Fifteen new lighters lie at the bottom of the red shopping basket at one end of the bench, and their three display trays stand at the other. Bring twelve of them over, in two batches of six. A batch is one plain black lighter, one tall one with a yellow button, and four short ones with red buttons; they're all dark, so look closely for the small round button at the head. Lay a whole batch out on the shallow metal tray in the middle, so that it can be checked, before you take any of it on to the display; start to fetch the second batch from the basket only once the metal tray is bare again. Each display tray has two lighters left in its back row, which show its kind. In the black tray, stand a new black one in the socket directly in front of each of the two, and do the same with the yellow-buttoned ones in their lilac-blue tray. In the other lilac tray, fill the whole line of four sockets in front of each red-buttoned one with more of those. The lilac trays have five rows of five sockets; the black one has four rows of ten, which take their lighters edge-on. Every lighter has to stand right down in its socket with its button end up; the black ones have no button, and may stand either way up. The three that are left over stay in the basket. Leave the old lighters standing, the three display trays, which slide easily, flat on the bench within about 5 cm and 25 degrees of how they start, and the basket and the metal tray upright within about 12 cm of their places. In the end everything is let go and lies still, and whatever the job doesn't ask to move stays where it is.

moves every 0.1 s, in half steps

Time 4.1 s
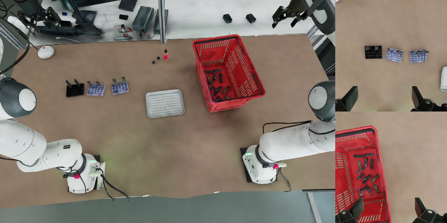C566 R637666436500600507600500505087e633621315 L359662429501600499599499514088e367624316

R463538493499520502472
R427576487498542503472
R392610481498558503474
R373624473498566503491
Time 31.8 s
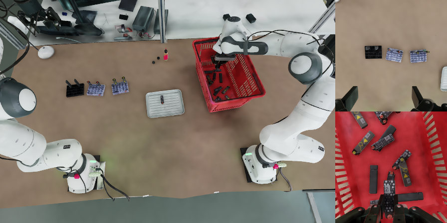C566 R585766455496599487400496502019e644654367 L359662429501600499599499514088e367624316

R505482475493498501490e500486488
R505482475493498501490
R504482480494498499490
R504486484
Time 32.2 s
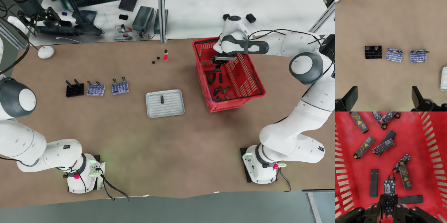C566 R585764453496599485400496503019e644653366 L359662429501600499599499514088e367624316

R503492490
R503498495
hold
R502504501
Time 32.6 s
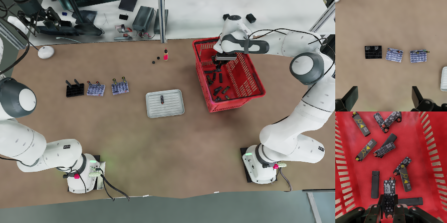C566 R585763451497599484400497502019e644652365 L359662429501600499599499514088e367624316

R501504503
R503504504
R500502504
R500502504
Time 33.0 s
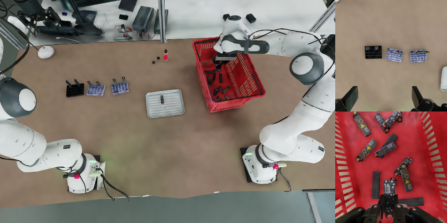C566 R586763451497599484400497502019e644651365 L359662429501600499599499514088e367624316

R498502503
R498500503
R496500503
R486456497504524497490
R475412491506548494490
R465372485509570489490
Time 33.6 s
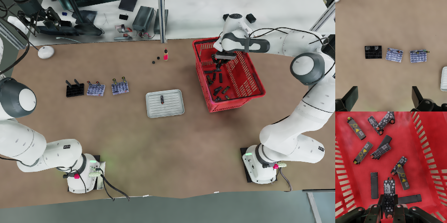C566 R584758452494599485401496514019e642649363 L359662429501600499599499514088e367624316

R459348475509580484490
R453344460507582483490
R451352452507584483490
R445366447506586485490
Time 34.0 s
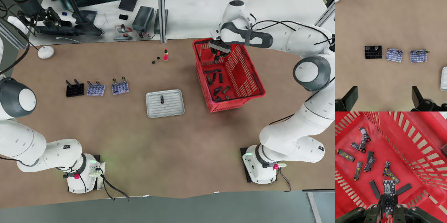C566 R575735448495599491415500552019e636638353 L359662429501600499599499514088e367624316

R439376445506586485490
R426394440507586488490
R414406436506588490490
R399430430507588492490
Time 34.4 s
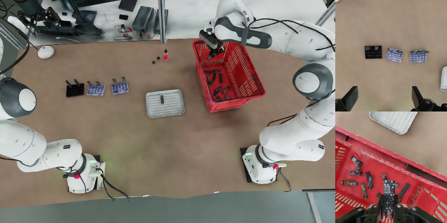C566 R564720441496600496439501579019e630632344 L359662429501600499599499514088e367624316

R392448427506588494490
R387478424507588495490
R385500423506588497490
R385526427508588498490
